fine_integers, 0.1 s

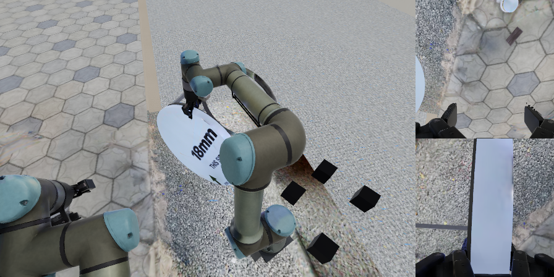R 608 -235 588, 2 0 -100, -40 91 -1, 47. L 372 318 727, 48 2 -88, 0 100 2, 88. Camera -69 118 1321, 53 -34 -77, -54 -84 0
60849,-23493,58762,-6432,30530,-28,4671,37153,31839,72708,11,26442,258,8758

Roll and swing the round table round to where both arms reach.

61632,-23087,58660,-6534,30685,-56,627,37154,31839,72711,12,26441,258,8760
